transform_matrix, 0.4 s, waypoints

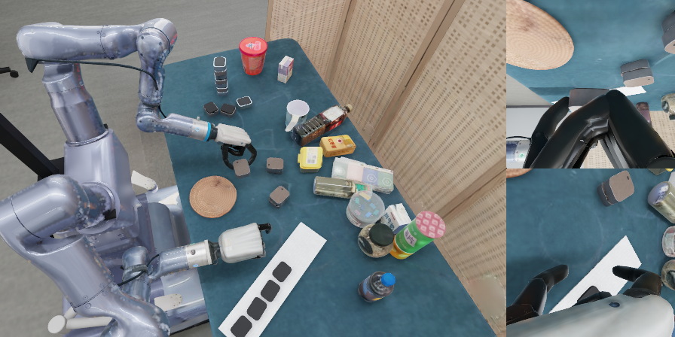R 353 -240 107, 49 25 -83, 87 -9 49, 52, tips 8 91 124, -2 133 145, -13 80 91, -31 83 85, -46 81 73. L 379 -4 108, -2 -69 -72, 100 -4 1, 46, tips 13 92 121, 31 131 139, 33 73 86, 42 80 64, 58 79 56. Camera 252 -503 907, 17 50 -85, 95 -32 0
right matrix: -0.044 0.869 0.493 0.353 0.964 -0.093 0.249 -0.240 0.262 0.486 -0.834 0.107; gripper: 0.052; thumb: 0.008 0.091 0.124; index: -0.002 0.133 0.145; middle: -0.013 0.080 0.091; ring: -0.031 0.083 0.085; little: -0.046 0.081 0.073
left matrix: 0.032 0.999 -0.021 0.379 0.723 -0.038 -0.689 -0.004 -0.690 0.007 -0.724 0.108; gripper: 0.046; thumb: 0.013 0.092 0.121; index: 0.031 0.131 0.139; middle: 0.033 0.073 0.086; ring: 0.042 0.080 0.064; little: 0.058 0.079 0.056

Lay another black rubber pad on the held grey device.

right matrix: 0.223 0.845 0.486 0.367 0.885 -0.385 0.263 -0.277 0.409 0.371 -0.834 0.095; gripper: 0.059; index: -0.002 0.132 0.145
left matrix: -0.128 0.984 0.124 0.389 0.718 0.178 -0.673 -0.008 -0.684 0.003 -0.730 0.106; gripper: 0.026; thumb: 0.013 0.092 0.122
